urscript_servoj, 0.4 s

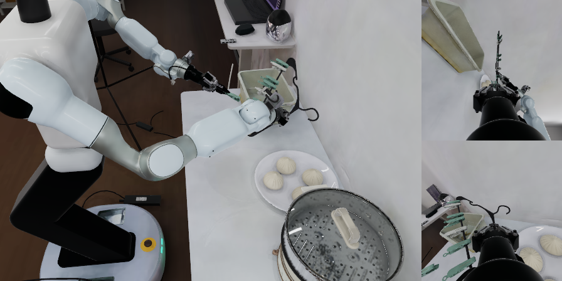R joints -9 80 -22 53 64 -30 1, 759 83 188, 64 59 -49, 47 -81 -35, 6. L joints 44 -18 25 -104 -134 -6 15, 538 210 215, 81 -53 -24, 3 -38 93, 12. Camera 357 -862 974, 8 72 -69, 99 -11 0
servoj([-0.1628, 1.3948, -0.3802, 0.9318, 1.1183, -0.5154, 0.0128]) # right
rq_move(239) # right
servoj([0.7732, -0.3226, 0.4344, -1.8113, -2.3333, -0.1032, 0.2589]) # left
rq_move(221) # left

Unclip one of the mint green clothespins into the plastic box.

rq_move(255) # right
servoj([0.7506, -0.3602, 0.3547, -1.6623, -2.3315, 0.0399, 0.2718]) # left
rq_move(255) # left
